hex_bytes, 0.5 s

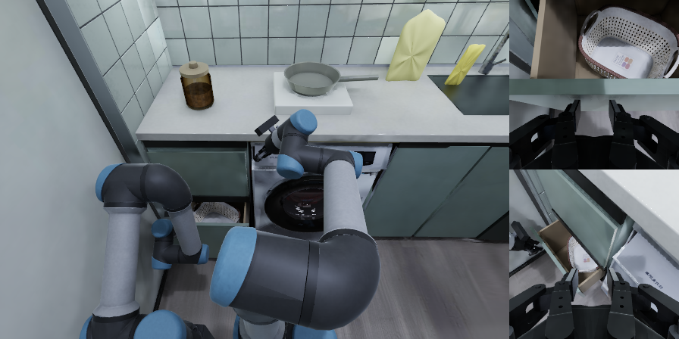R 8 669 701, -44 82 38, 65 -1 76, 35. L -384 1136 652, 2 88 47, 100 0 -4, 35. Camera 1496, -2 73 68, 100 2 0

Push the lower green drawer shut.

8BE8277688068397FA96A9247FD8B68018CE803964
